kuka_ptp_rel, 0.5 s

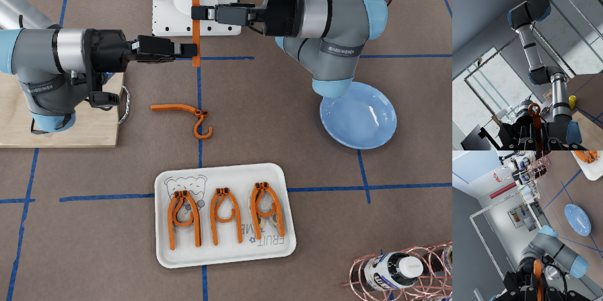R joints 36 -53 71 32 114 143, 428 -20 303, 1 100 0, -50 1 -87, 10. L joints -33 -126 -80 -206 -113 16, 374 0 340, -5 -100 1, -76 3 -65, 11. Camera 857 -12 814, -41 8 -91, 7 100 6

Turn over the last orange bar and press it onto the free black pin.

R: PTP_REL {A1 0.32, A2 -0.76, A3 0.44, A4 0.41, A5 0.22, A6 0.23}
R: GRIP(23.7)
L: GRIP(0.0)
